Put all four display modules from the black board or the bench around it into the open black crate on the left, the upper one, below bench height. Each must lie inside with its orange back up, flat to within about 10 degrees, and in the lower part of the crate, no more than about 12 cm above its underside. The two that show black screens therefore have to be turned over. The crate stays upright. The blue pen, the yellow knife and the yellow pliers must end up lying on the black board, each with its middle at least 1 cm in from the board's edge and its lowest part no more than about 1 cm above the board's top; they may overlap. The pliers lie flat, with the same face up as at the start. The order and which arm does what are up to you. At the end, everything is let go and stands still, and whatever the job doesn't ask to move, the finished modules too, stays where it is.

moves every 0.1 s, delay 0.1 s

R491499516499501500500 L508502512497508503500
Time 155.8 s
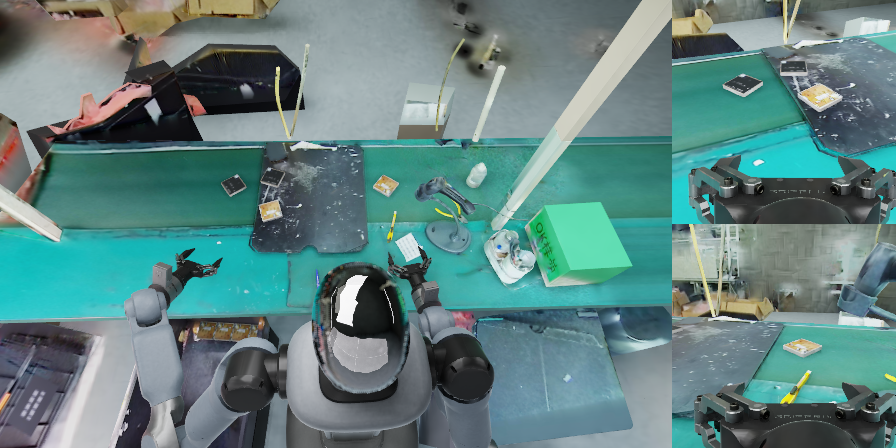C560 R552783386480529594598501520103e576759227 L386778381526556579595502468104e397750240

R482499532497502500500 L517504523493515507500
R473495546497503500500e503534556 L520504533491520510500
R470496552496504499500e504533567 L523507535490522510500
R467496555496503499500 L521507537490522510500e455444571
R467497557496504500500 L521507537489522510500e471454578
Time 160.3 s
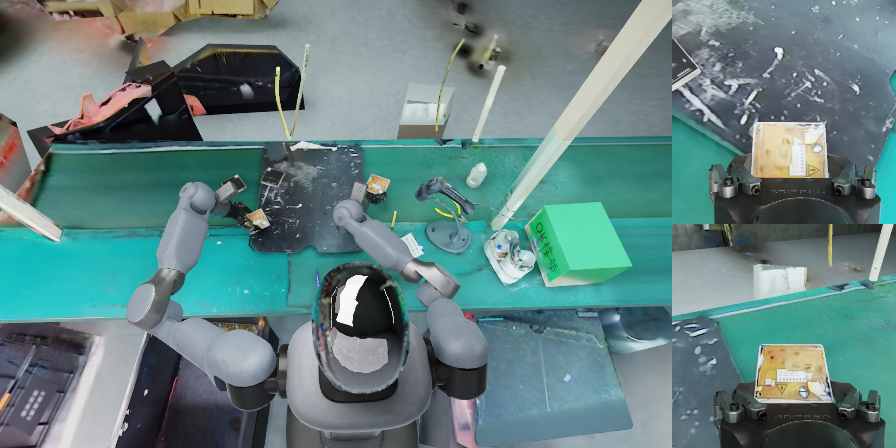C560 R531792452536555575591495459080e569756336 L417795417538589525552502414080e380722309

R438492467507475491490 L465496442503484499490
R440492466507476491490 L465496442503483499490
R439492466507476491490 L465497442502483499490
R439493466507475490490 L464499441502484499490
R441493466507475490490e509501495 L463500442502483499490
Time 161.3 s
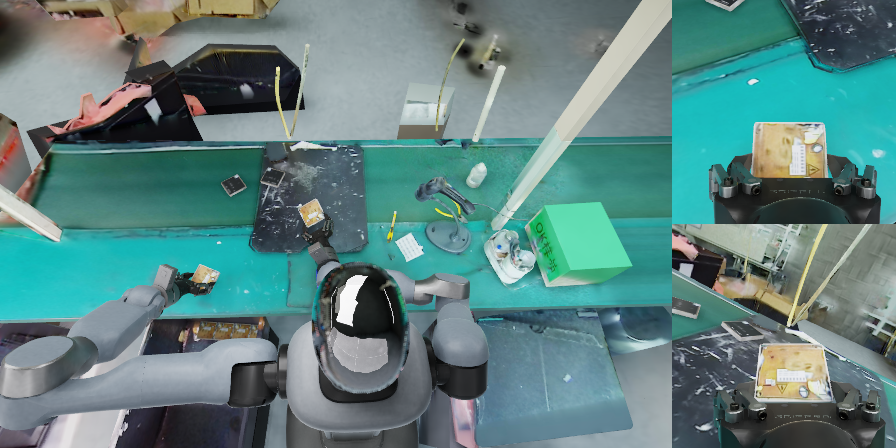C560 R471784418473529592585463537080e579756333 L378791360515582556594505466080e373658264

R442491467507476490490 L460499442502481498490
R442490468507477491490 L461499443502481498490
R443490468508477491490 L459497445502481498490
R451492473507480492490 L460503444502479498490
R460493479506483493490 L461509445502476498490
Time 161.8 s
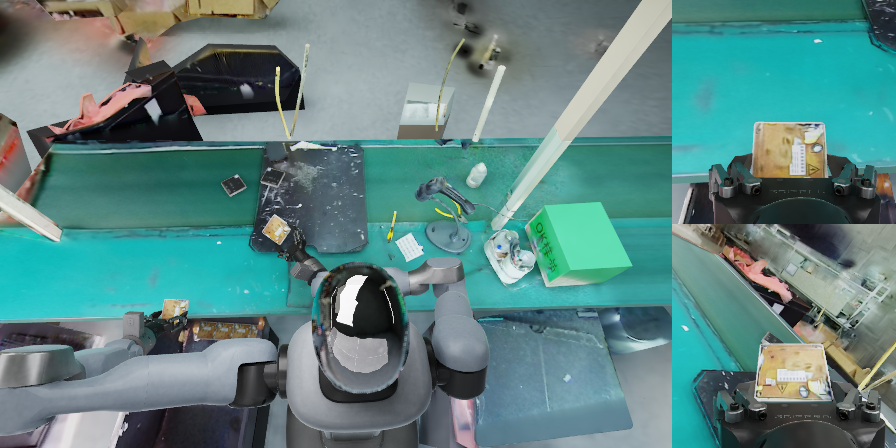C560 R443780401441525577556444561080e575748342 L359791331498579562600502501080e379646262

R479496489503491496490 L471524451500473497490
R494498497 L481536458499472496490
L496547470498473495490
Re498494505 L503554477497473495490
Re498493506 L512560486497473494490
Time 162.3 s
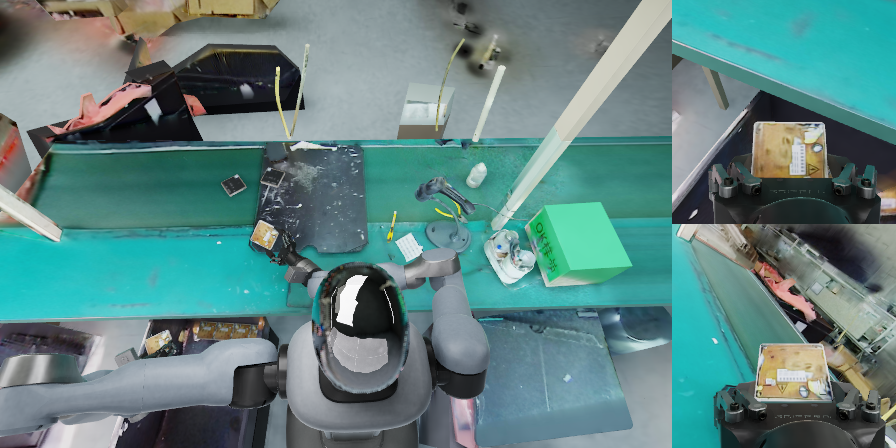C560 R436779397434525571546439564080e573744347 L347807308472581552587498549080e374657261

R499497500 L513562488497473494490
R499498500 L513563491497473495490
L510563490496473496490
L510563492496473495490
L507562491496473495490
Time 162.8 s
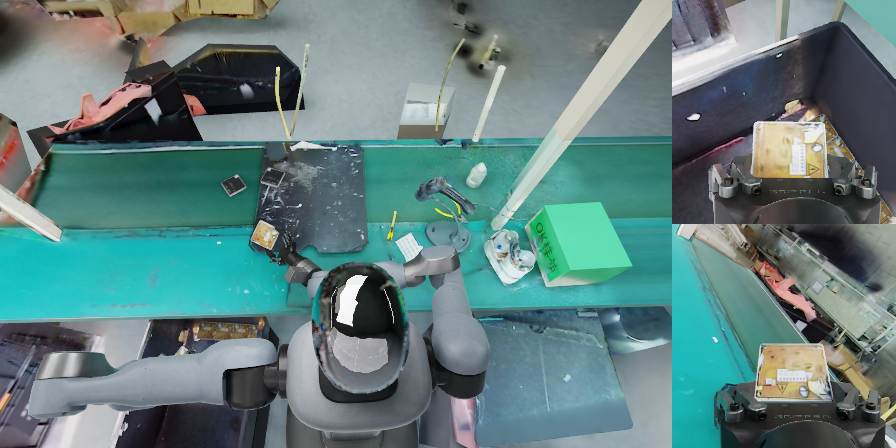C560 R436779397435525571546439564080e572742348 L355841300460587528551496586080e366687268

L505562493497474496490
Re498493505 L504563495497476497490
Re498493506 L503564496498481498490
L500565497498486498490
L497566493498491499490
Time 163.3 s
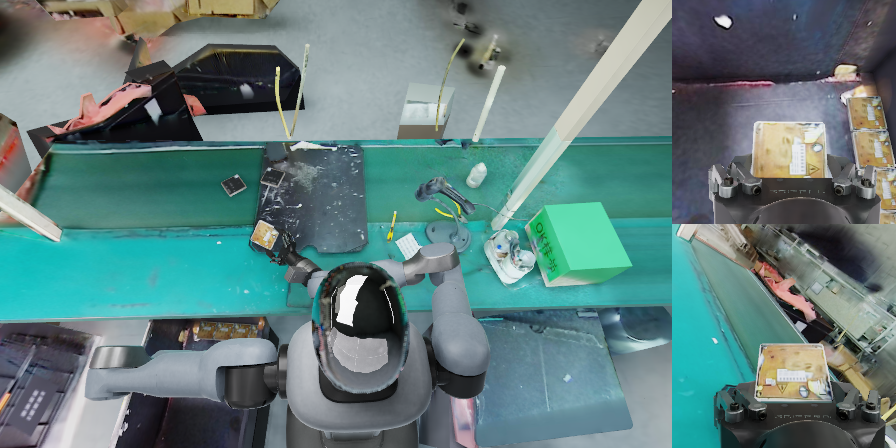C560 R435779397434525571546439564080e572740349 L361871296461592507513498599080e368715276

L494565496499496500490
L494564499e534560489
L492562501501499500490e541560486
L490552494
Re498495504 L486542497
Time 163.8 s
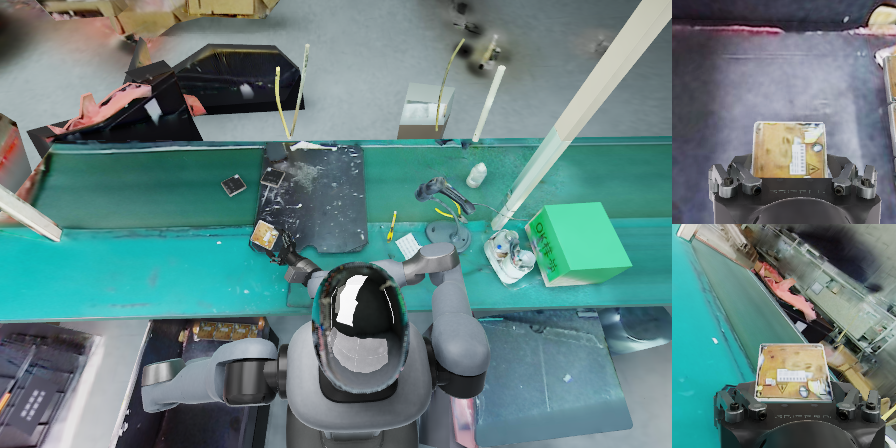C560 R435779397434525571546439564080e572740350 L366908294467594502506500600080e385748271

Re498494505 L487528502
L490519504e527524495
L489513503e522518493
L493512497
L493507498
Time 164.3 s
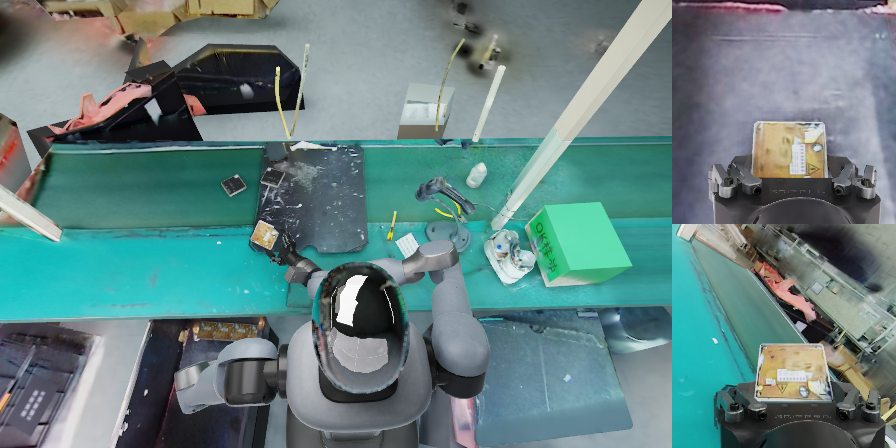C560 R435779397434525571546439564080e571739351 L365921294466594502506500600080e400762272

L493502504
L494500504500500500518
L495499505501500500518
L496498505501500501515e502501495
L497498504501500501505e502501495
